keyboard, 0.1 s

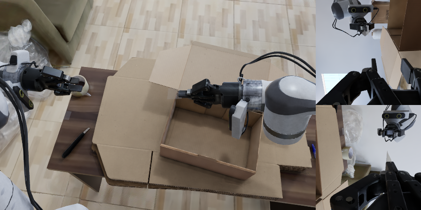R 74 643 374, -95 25 17, -24 -97 5, 1. L -260 677 429, 99 3 -13, -3 100 0, 42. Camera 966, 0 89 46, 100 0 0

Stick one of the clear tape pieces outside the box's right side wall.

R> d13 s3 l1 x1 L> a12 f5 w2 x1
